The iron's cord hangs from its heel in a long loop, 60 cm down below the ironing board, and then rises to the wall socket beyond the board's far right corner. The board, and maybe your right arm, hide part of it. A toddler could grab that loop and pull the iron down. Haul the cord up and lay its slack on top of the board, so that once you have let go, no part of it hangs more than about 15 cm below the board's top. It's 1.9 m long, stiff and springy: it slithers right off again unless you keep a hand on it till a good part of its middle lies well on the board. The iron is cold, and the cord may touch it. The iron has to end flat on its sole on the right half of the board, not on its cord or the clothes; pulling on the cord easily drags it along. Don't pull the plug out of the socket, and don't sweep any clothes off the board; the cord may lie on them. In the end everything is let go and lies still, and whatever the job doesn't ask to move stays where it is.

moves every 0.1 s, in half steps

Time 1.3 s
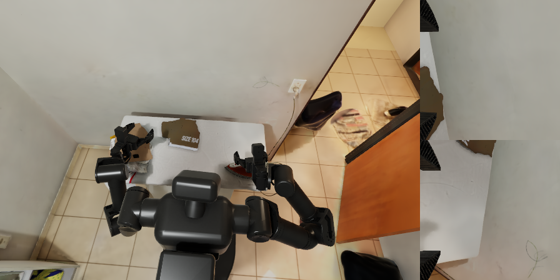C560 R553752384493558581599497510105e613744284 L418752421534527590594497465105e407776299

R504502502e500502496
R515504506500502504500e496506484
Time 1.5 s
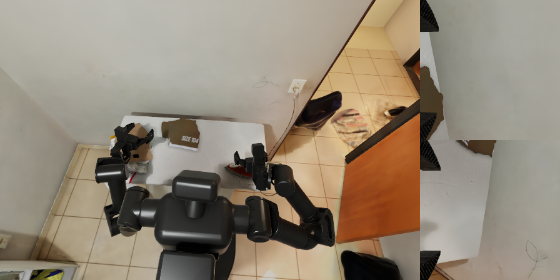C560 R553752384493558581599497511105e613744284 L418752421534527590594497465105e407776299

R532510512501506508500e490510467
R552518512501510508500e486512449
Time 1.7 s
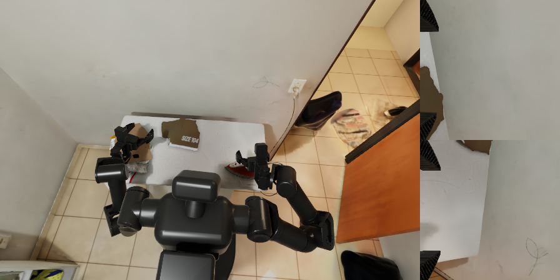C560 R555753385492557582600500509105e612745281 L418752421534527590594497465105e407776299

R575528507499512508500e482510434
R598538498497514506500e476504420
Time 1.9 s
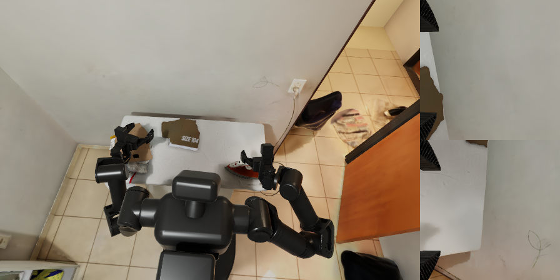C560 R564756386494556582600504505105e609746272 L418752421534527590594497465105e407776299

R625548483494518503500e473496411
R641556463490520499500e470484403
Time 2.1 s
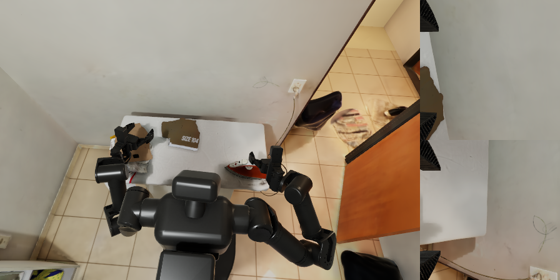C560 R577761384498558581600505500105e607745263 L418752421534527590594497465105e407776299

R654558442485522496500e470472403
R656554421483522492500e469462407
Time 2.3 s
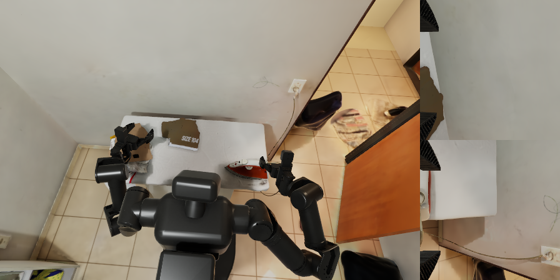C560 R592766378504562578600503493105e604742254 L418752421534527590594497465105e407776299

R652546408481520490500e468454413
R637536401481518490500e471450425
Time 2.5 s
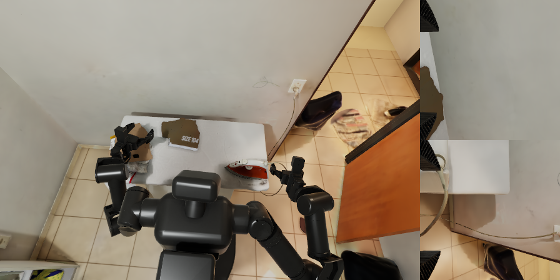C560 R607771369511567574599499486105e600738246 L418752421534527590594497465105e407776299

R616524406483516490500e473454439
R585514421485512492500e478462454
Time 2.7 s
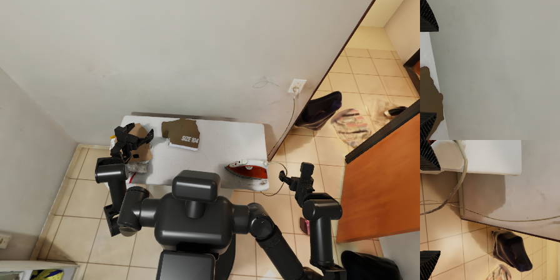C560 R617773360517570569598495482105e598734240 L418752421534527590594497465105e407776299

R553506451491508495500e489474475
R522502479e495488489
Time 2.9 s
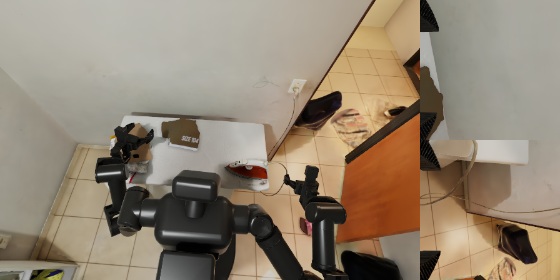C560 R621773356519572567598493480105e597732238 L418752421534527590594497465105e407776299

R505500495
hold
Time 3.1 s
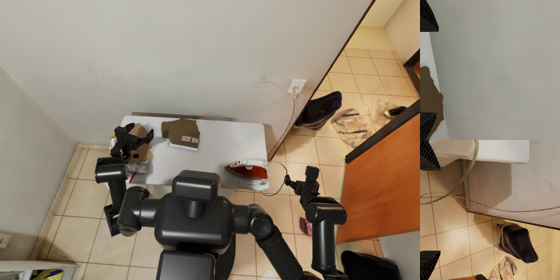C560 R622773356520572567598492479105e597731237 L418752421534527590594497465105e407776299

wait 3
R506500501502502502500e500502500
R525504507506506503500e496508500
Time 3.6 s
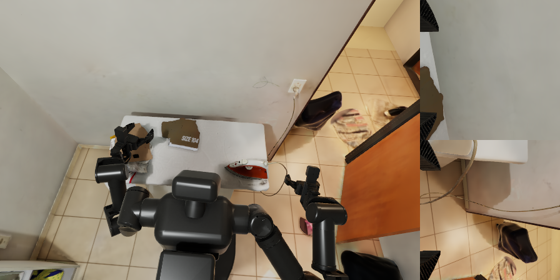C560 R623773356520571568597493478105e596732237 L418752421534527590594497465105e407776299

R556510510511514505500e492520503
R582520510515522506500e487532506
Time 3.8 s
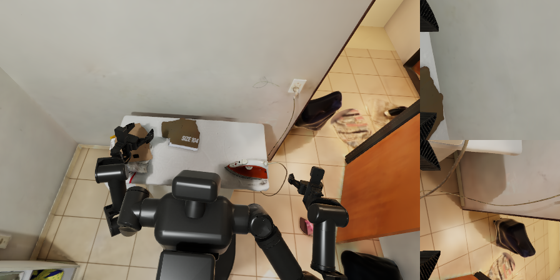C560 R630774357523568569596496472105e595734237 L418752421534527590594497465105e407776299

R602534508519528508500e481542508
R613552501519530508500e477550511
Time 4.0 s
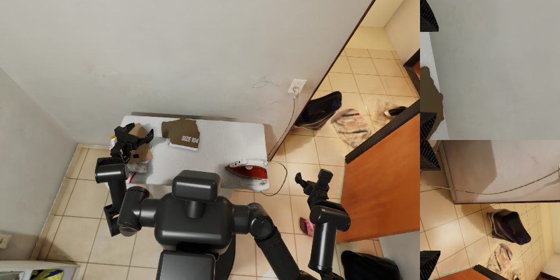C560 R638776358527565571594499465105e594737238 L418752421534527590594497465105e407776299

R618574490519530506500e474556515
R613598481517528506500e468560518
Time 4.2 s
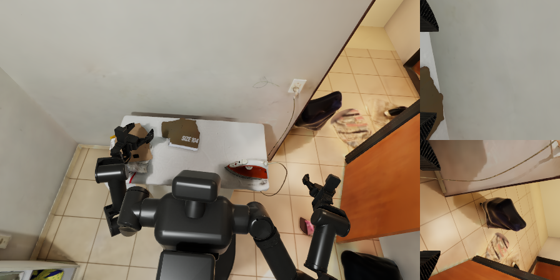C560 R654785357536559572588503453105e591744240 L418752421534527590594497465105e407776299

R593628471511524505500e467564524
R567648470506520501500e463566529
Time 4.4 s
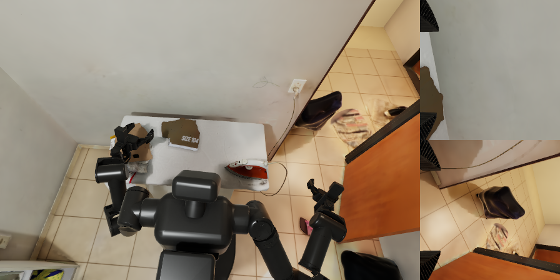C560 R663794354541557572585505448105e588748241 L418752421534527590594497465105e407776299

R531666474502512502500e460566535
R494678483498502502500e460564539
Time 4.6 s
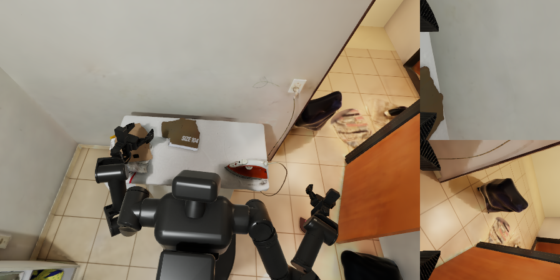C560 R667814351545556570583504444105e583756245 L418752421534527590594497465105e407776299

R457682497494492501500e459560543
R423680511490484501500e459556547
